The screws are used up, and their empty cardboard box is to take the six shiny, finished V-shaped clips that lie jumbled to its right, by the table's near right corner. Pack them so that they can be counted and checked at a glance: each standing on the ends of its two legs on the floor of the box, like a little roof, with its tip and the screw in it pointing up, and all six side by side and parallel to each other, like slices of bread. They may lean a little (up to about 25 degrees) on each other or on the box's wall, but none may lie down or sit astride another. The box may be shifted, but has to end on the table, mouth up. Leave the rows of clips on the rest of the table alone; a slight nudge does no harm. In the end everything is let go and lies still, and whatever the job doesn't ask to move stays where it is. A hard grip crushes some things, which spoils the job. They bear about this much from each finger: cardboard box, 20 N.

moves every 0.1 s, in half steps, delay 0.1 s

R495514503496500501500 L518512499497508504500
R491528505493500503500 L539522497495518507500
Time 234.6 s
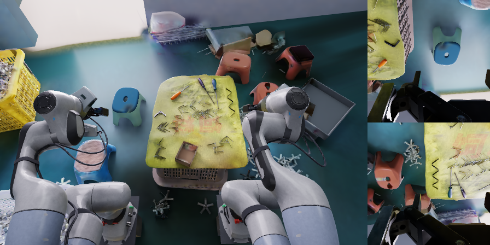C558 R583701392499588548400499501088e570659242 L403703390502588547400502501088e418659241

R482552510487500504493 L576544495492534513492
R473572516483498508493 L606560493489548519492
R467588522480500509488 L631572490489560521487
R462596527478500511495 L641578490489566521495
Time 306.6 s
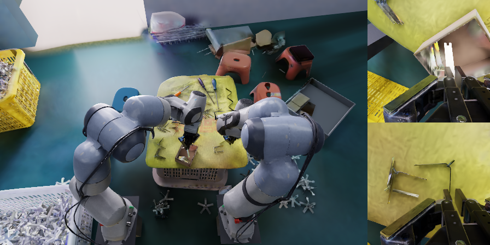C558 R572788394496599490593507537014e570636324 L505778379484591463583533544010e447647335

R502508500 L506548503504464517490
R502508500 L504542503510436528490
R502512500 L506536501511420534490
R502514500 L508532497513418536490
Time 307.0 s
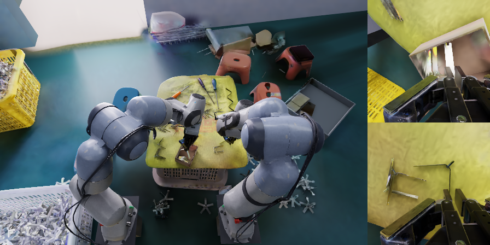C558 R572789395497600492593506537014e570636324 L505783380484591462570538561010e449649337

R502516500 L507530497510436530490
R502520500 L507530497507454521490
R502522502 L507530497502474512490
R502524502 L505530497501488506490
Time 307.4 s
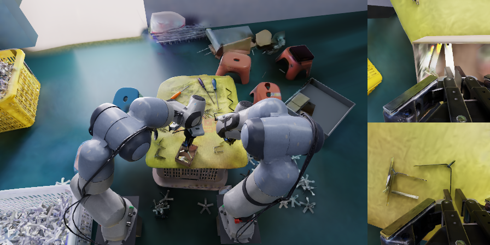C558 R572790394497600493593505537014e569636324 L505785379483591462541541581010e451650337

R502526502 L503530496499494504490
R504526503 L503530494
R504524501 L503528492
R504524501 L503526492
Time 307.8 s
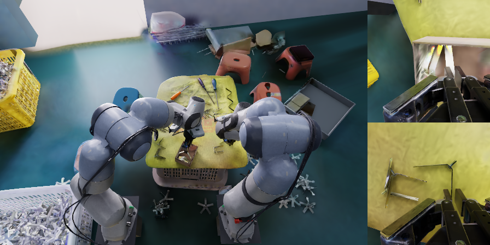C558 R571791394497600493593505536014e569636326 L504787379483591462538541583010e451650337

R504520501 L505522495
R504516503 L507520497
R504512503 L508518499
R504512503 L508516499
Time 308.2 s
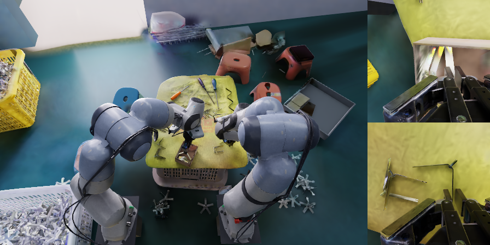C558 R572793393498600493593505536014e568637327 L504788378483591462537541583010e451650337

R504510503 L508516499
R504510503 L508516499
R504510503 L508516499
R503508505 L508512501
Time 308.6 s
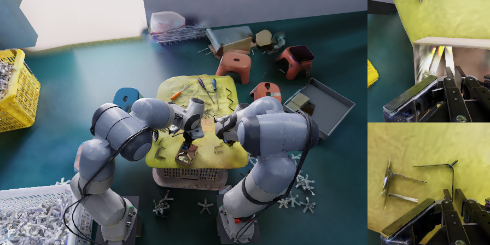C558 R572793393497600493593505537014e568637328 L504789378483591462537542583010e452650338

R501506504 L507506505
R499502506 L505500507
R499498508 L503496507
R497498508 L502496502
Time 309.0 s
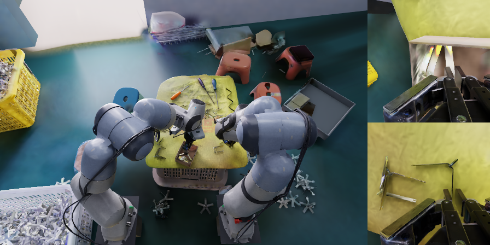C558 R572794393498600493593505537014e567637329 L505791378483591462537542583010e453651338

R497498504
L496498497
L497498495
L497498495
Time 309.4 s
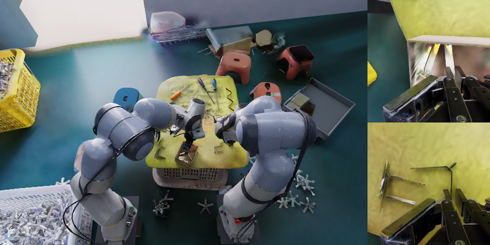C558 R572794394498600493592505538014e567637329 L505790378483591462537542583010e453652338

L497498495
L496498497
hold
hold
hold
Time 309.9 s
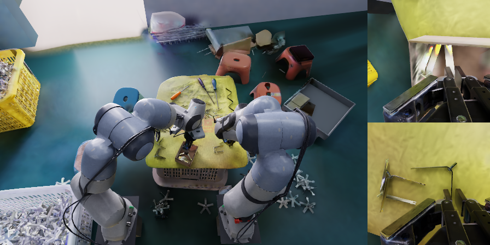C558 R572794394498600493592505538014e567637329 L505790378483591461537542583010e453652338

hold
hold
hold
R500498500500502500486 L500498500500500500514
R500498500500502500486
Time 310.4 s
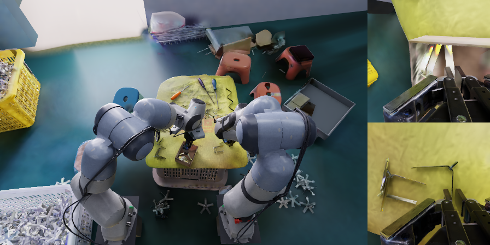C558 R572794394498600492592505538013e567637329 L505790378483591461537542583010e453652338

R500500500500502500487
L500498500500500500493
L500498500500500500489
L500498500500500500489
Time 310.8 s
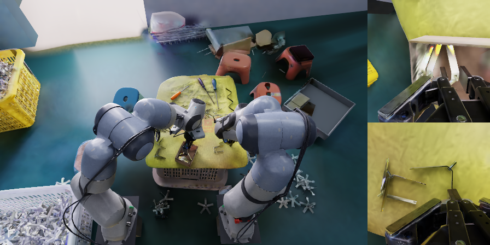C558 R572794394497600492593505537002e567637329 L505790378483591461537542583018e453652338

hold
hold
hold
hold
hold
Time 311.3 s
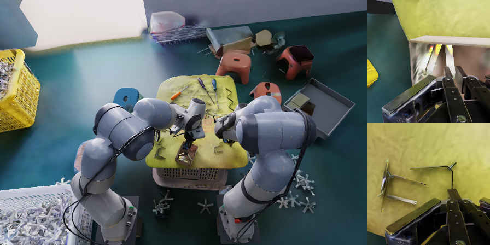C558 R572794394497600492593505537002e567637329 L505790378483591461537542583013e453652338

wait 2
R500492500 L499496496
R502484500 L497494493
R502472500 L493492489
R500460500 L492490485
R500440500 L492488483
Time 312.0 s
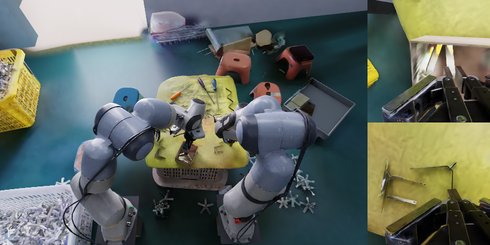C558 R572794394497600492593505536002e567637328 L505790378482590461537543583013e453652338

R500422498 L491488480
R499414496495476507498 L491488480
R501412494490458515498 L490490482
R499408496482428526498 L492490485
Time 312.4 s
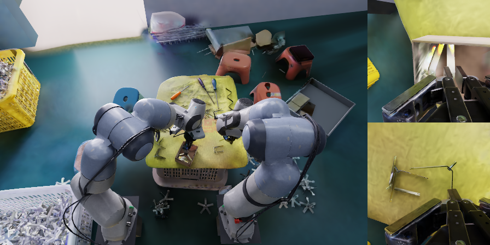C558 R571786394496599489592508539002e570635322 L504790377482590461537543583013e453651338

R496408499479408533498 L492490485
R479426505478398543498 L492486485
R458446512479394552498 L492482487
R441472518482394556498 L495468491
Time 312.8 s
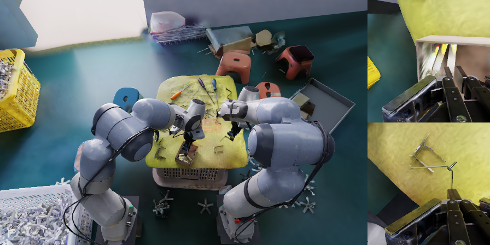C558 R569773393487596474564529571002e573634318 L504789376482590461537543583013e452650337

R434494521484394558498 L497458495
R432510525485398563498 L498450498
R432516527487400565498 L498446498
R429516528490402571498 L498434498
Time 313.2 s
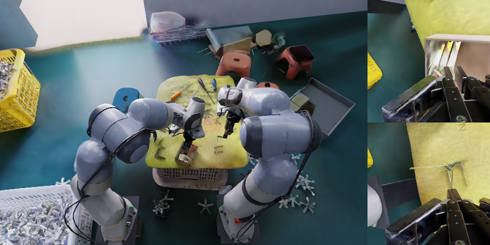C558 R558768393475586456508547588002e568637328 L504783375483590461537543583013e449648335

R429514528491406578498 L496424499
R431512529494412584498 L501416504507502497500
R433510529498418589498 L507414511511502493500
R435508529499424595498 L519418523524504487510
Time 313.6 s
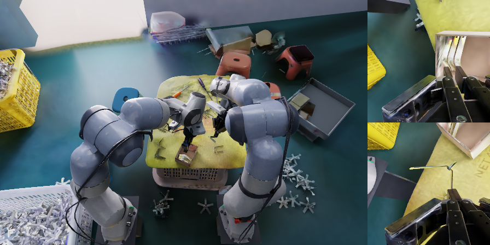C558 R545769395469573439450542576002e561644343 L504772375484591462537542583013e445644330

R433506529500428597498 L526426530534506485510
R431504529504432602498 L535438539545508480517
R431506531505438606498 L538448546554510477508
R429506528505444610498 L544462549558512476513
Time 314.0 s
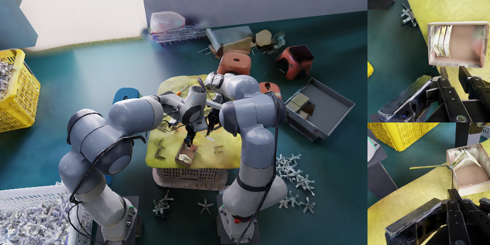C558 R533768397462556426413506549002e559654356 L510761379492597475541526587027e439639323

R430506526504450612498 L547472551560512476506
R437508517501462605498 L546490547553510481505
R444510510498472599498 L546504543547510484500
R460512494491484578498 L537510536536508489500
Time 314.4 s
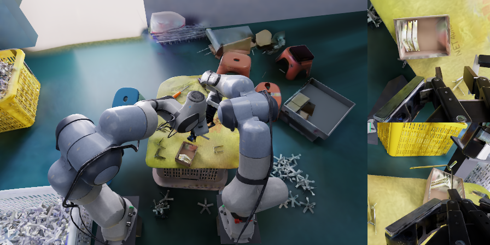C558 R522767399458535416413458526002e560666367 L517757386504600502546497589036e435636316

R472512484485492563498 L534512533530508490500
R486508488486496538498 L523510523519506495500
R495504495493500523498 L516506518512506498500
R499500504498500514498 L512506514508504499500
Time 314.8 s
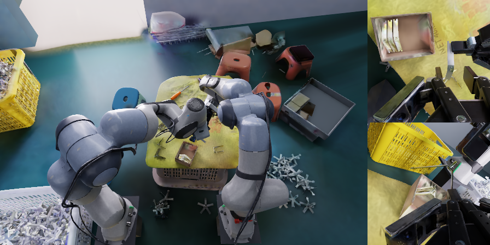C558 R517769396456517412426438525002e562676374 L521758389509599513547484587036e435636316

R501494508501502510498 L512504514508504501500
R501494508503502508498 L510504512508504501500
R503496507501502508498 L510506512508504501500
R503500505501502506498 L511506510506504499500
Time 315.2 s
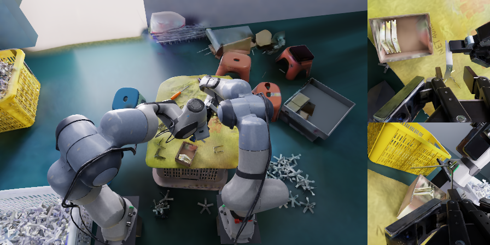C558 R517769396456515412428435525002e563677375 L521757390509598515548483586036e435636316

R504502501 L509508507
R502504500 L505508505
R500504498 L501508504
R498504498 L501504504
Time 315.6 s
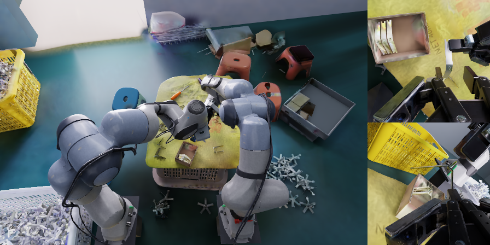C558 R518769397454514412430433526002e564678375 L522758390510598517549481585036e435636316

R498504498
L499498504
L500496502
L502496502
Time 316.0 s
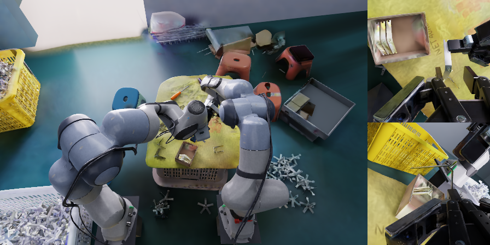C558 R517769396454514412430433526002e564678375 L522759391510598517549481585036e436636317

L502496500
L502496500
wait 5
L500510502498502500500
L501520504499504496500
L503530507
L503540507
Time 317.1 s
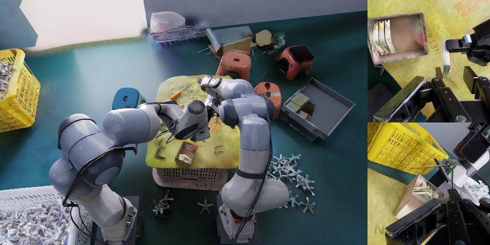C558 R517769396454514412430433526002e564678375 L523759391510598517549480585036e436637317

L503542505
L502538502
L500526502
L500516502
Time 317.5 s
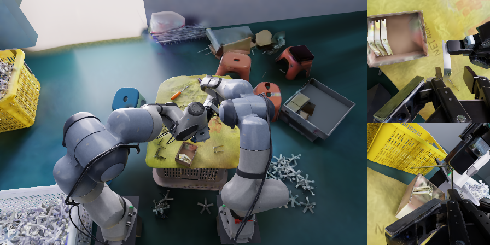C558 R517769396454514412430434526002e564678375 L523763392511598517549480585036e438638319

L498508502
L498504502
L498504502500504498486
L498504502500504498486
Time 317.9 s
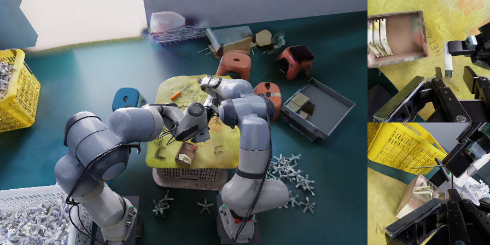C558 R517769396454514412430434526002e564678375 L524764392511598517549480585036e439638320

L498504502500502500487
L496506499
L496506499
L498504500
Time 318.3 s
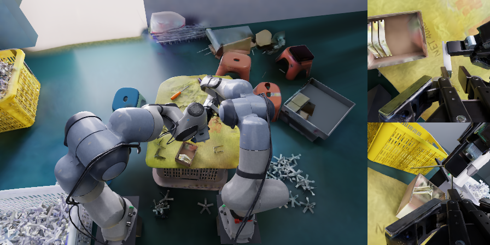C558 R517769396454514412430434526002e564678375 L524764392511598517550480584022e439638320

hold
hold
hold
hold
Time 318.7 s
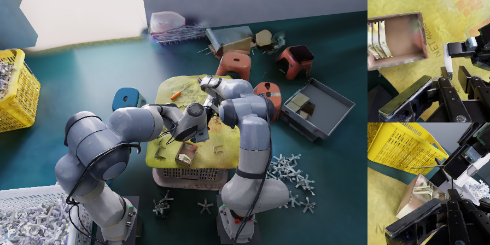C558 R517769396454514412430434526002e564678375 L523765392511598517550480584022e439638320

L500498498498500498486
L500498498498500498486
L501498496498500500486
L503498496
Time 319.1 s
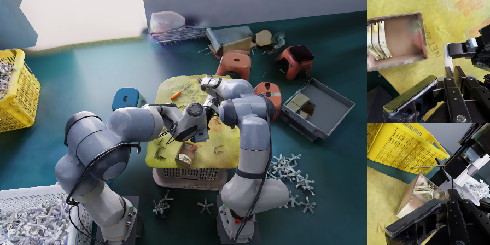C558 R518769397455515412430434525002e564678375 L523765393511598517550480584010e439638320

L503498496
L503498496
L503498496
L503498496
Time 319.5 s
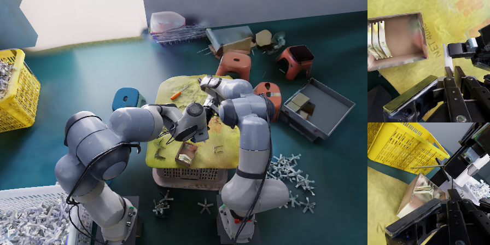C558 R518769397455515412429434525002e564678375 L523765392512598517550480584010e439638320

L503498496
L502498498
R498498498500500500517
R498498498500500500517
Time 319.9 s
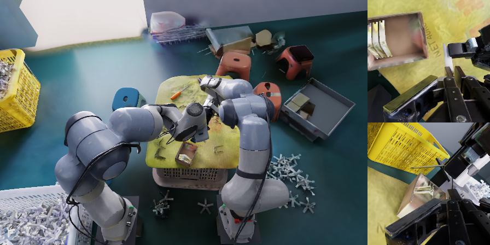C558 R518769396455515412429434525002e564678375 L523765392512598516550480584010e439638320

R498498498500500500517
R500498500500500500505
L495500503
L495500503
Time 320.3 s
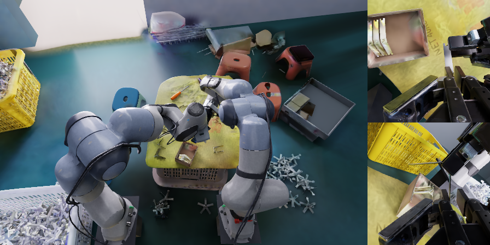C558 R517769396455515412429434525019e564678375 L524765392512598516550480584010e439638320

L495500503
L495500503
L495500503
L497500504
hold
R514496518499502496500 L495502495
R525494538499502494500 L493502489
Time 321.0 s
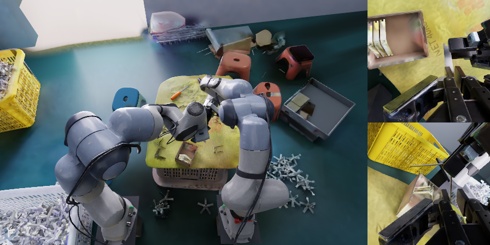C558 R517769396455515412429434525019e564678375 L523765392511598516550481585010e439638320

R547500539504506458500 L484504482500498498500
R566508534508512426500 L475504474498496498500
R572518516514520399500 L464500469497490495500
R571520496520528386500 L456494468497484492500
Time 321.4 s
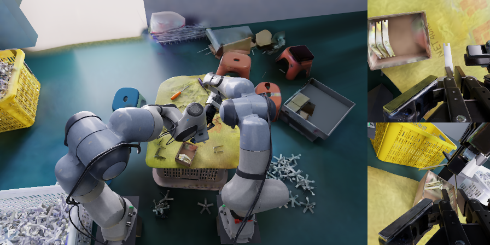C558 R525770402456526414418449527019e564675373 L522766391511598515549482585010e438638320

R566518477523536380500 L450486469495480489500
R564516465525544380500 L447482472495478489500
R566518459530554385500 L445480472495478489500
R569520457534562390500 L445480474497478490500
